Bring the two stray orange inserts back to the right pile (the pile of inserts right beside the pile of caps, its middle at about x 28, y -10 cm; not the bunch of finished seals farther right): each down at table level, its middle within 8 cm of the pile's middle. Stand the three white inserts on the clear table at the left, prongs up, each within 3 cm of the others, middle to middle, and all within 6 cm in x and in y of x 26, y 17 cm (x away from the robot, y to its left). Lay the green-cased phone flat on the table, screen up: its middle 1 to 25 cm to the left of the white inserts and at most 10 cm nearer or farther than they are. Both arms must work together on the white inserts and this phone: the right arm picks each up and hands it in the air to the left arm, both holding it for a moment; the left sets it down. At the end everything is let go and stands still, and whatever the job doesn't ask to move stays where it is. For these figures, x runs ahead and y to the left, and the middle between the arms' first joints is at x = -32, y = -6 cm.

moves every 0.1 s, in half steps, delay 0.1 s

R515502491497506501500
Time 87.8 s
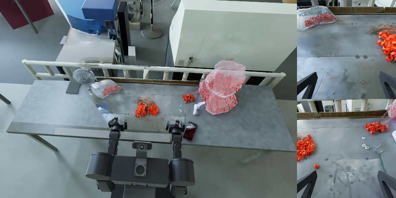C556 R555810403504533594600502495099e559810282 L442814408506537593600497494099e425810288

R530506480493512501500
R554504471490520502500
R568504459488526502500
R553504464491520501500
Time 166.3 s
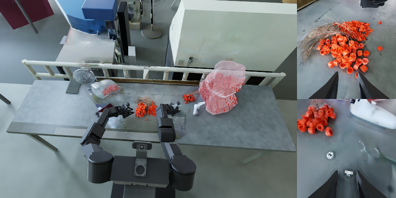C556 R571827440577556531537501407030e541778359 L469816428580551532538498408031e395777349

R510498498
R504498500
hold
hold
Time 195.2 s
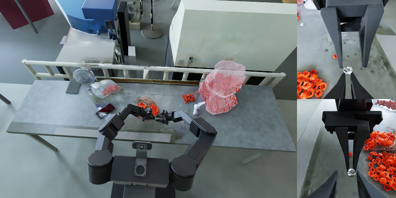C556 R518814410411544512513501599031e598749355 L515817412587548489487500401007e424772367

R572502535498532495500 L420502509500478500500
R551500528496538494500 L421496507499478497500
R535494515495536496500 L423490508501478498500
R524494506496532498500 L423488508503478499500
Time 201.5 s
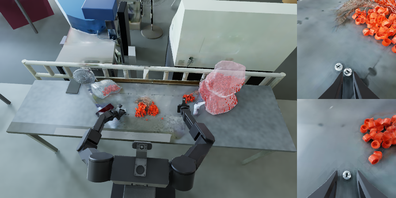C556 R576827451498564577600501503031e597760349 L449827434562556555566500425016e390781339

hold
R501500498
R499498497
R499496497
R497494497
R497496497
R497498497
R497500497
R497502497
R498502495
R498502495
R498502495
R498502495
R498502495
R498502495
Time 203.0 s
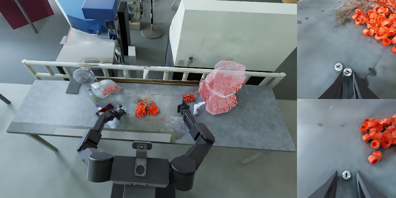C556 R576827451498564577600500502031e597761349 L449827434562556555566500425016e390781339

R497500497
R497500497
hold
hold
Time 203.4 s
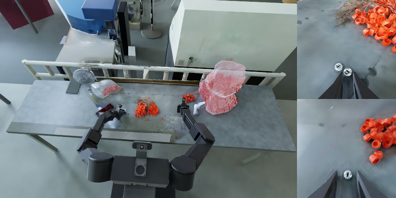C556 R575827451498564577600501502031e597761349 L449827434562556555566500425016e390781339

hold
hold
R500502500498500499469
R500500500500500500469
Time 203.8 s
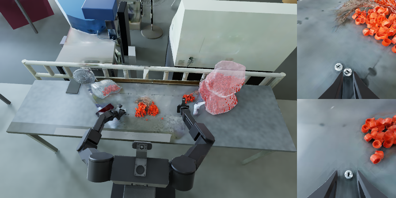C556 R575827451498564577600501502025e597761349 L449827434562556555566500425016e390781339

R497500501500500500482
R499500502500500500495
R500500500500502500495
R499500502500502500495
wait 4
R497498501 L500490500500500500516
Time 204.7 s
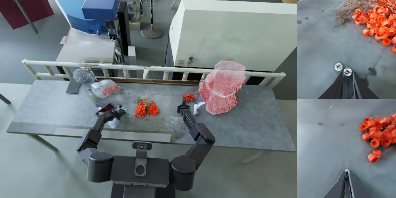C556 R576827451498564577600500502007e598761349 L449827434562556555566500425016e390781339

R497494501 L500480500502500501516
R497486501 L504462500503500499509
R497478501 L513444495
R499458502 L530440491503506497500
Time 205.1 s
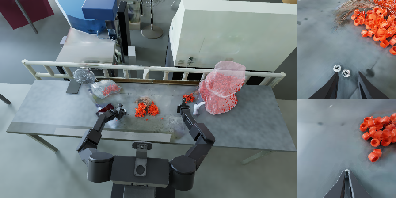C556 R575827450498565576600500502007e598760349 L451825433562557555566500425031e390781339

R507440503 L539446486505510498500
R495428491504494500495 L535466485504516495500
R490418483507492499495 L533478484502522494500
R493440486507492499495 L515488496502512496500
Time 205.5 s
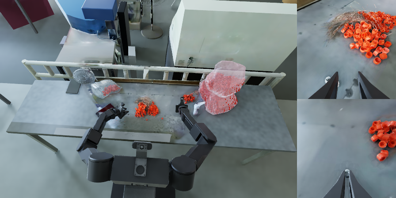C556 R570821448495566575600501505007e600759348 L457818431567555550560500420031e390780340

R489462491508480501495 L514494497501512498500
R494476489507470503495 L525500487499518497500
R504480480508468501495 L535502485499522497500
R507482475509470499495 L543500486499522497500
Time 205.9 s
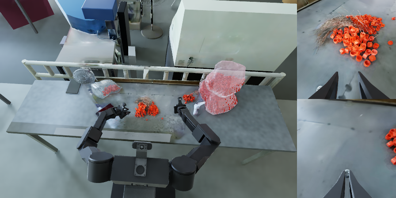C556 R562816444479563574597505524006e604757345 L461816429573553542550500413031e391778343

R491486470509470499495e524492474 L551504483499522497500
R477488466508468501495e520496478 L554504482501522498500
R475490463507468505495 L549506482501522498500
R481490463506468502495 L549504482499524497500
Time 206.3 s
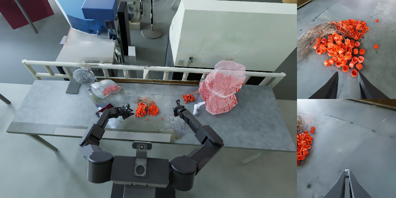C556 R554815437458559570588505548006e608755342 L471816425580552530535499406031e395777348

R486492466506468501495 L551504483499522497500
R482494466506468501495 L550504485501522498500
R485494470506470501495 L550504480499524497500
R489490476508470501495 L549504482499522497500
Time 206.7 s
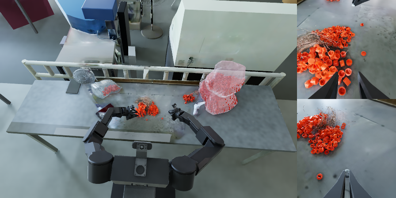C556 R543815428438554557571507570006e608755341 L480817421585550516519499402031e400776354

R491490481508470501495 L548504484501522498500
R486494481507472499495 L549504482499522497500
R483496479506472501495e491498511 L544504484499522497500
R468492478507468503495 L540502489499522497500
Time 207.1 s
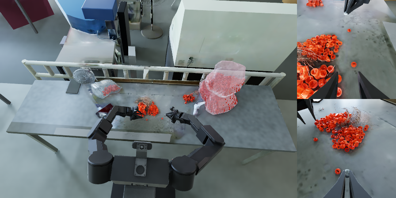C556 R538816419425551542551504586006e608753343 L490817417588548502502500400031e407774360

R467492486507468505495 L533502490498522499500
R475488492507468503495 L529502493500522500500
R488490503508470501495 L542502490500514500500
R491492505507470503495 L556504487
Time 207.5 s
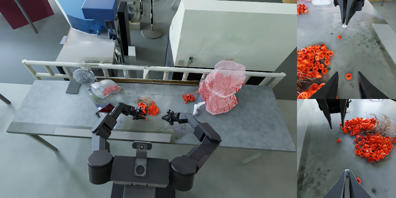C556 R529815412414547521525502597006e603754347 L496817415588547488487500401031e414769366

R503496514504486500495 L544500484
R492494514 L535500485
R481492503 L525504487
R469490491 L530500487
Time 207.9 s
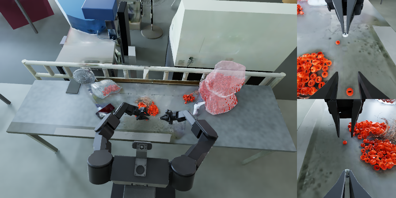C556 R526815412413547514516501599006e599753352 L503817414587548487486500401031e419770368

R466490488 L532496486
R477492492 L523496488e507498503
R480490500 L520496489e505496504
R483490504 L516504487
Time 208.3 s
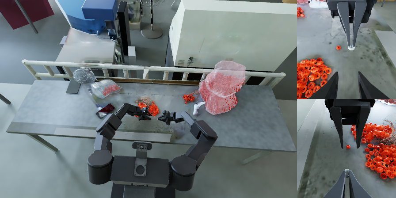C556 R521816410413547513515500599006e599754352 L508818413588547488487499401031e421771368

R483490504 L519492491
R481490503 L523492492
R487490505 L521490492
R492490503 L522492490
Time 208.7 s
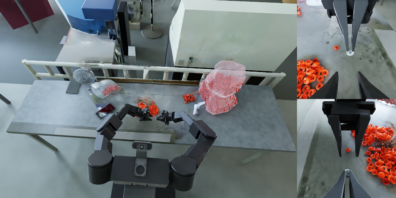C556 R518815410413547513515500599006e598755352 L510818412587547488486499401031e422771368

R498492504e500508496 L518494493
R500492504 L517492492
R501490507 L515492491
R501488507 L509494493
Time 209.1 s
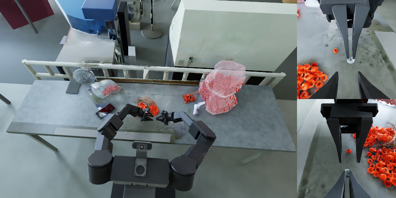C556 R517816410412546513516501599006e598756352 L512818412587547487486499401031e423771368

R501490507 L507494494
R501492507 L507494494
R501494503 L507496494
L507496494
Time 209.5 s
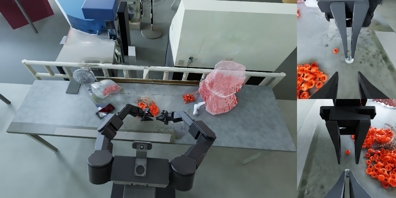C556 R517815411412546514516500599006e598756352 L512818412587547487486499401031e423771368

L505496493
L504496495
hold
hold
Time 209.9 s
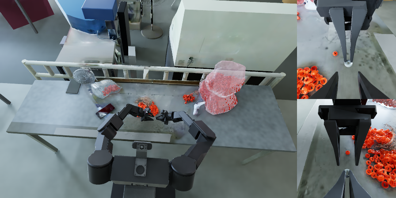C556 R517815411412546514516500599006e598756352 L513817412588546487485500401031e424771368

hold
L502502501
L506502501
L510504498
L512504497
L510504498
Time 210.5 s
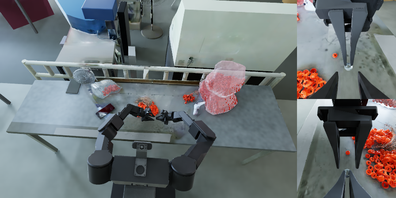C556 R517814411412546514516500599006e598756352 L514817411588546487485500401031e424771368

L507502499
L505504498
L504502500
L503504499
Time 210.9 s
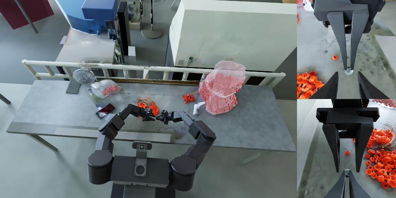C556 R517814411412546514516500599006e598756352 L516817411588547487485500401031e425771369

hold
L497504501
L497504501
L497504501
hold
L498504499
L498504499
L497504501
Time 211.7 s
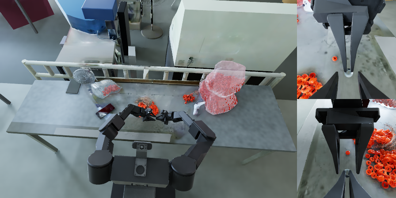C556 R517814411412546514516500599006e598756352 L516817411588546487485500401031e426771369

L498504499
L498504499
hold
hold
hold
